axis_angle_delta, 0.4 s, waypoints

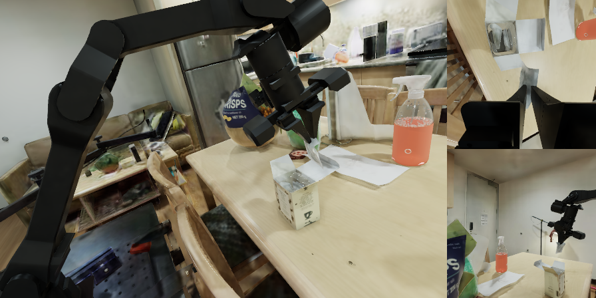R 500 -103 238, 33 -10 -94, 90 -27 34, 5. Camera 211 -376 408, 36 85 -38, 85 -46 -23

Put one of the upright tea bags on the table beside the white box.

position: 3.4 -9.1 -9.1; rotation: -0.08 -0.18 -0.98 7.1; gripper: 0.2
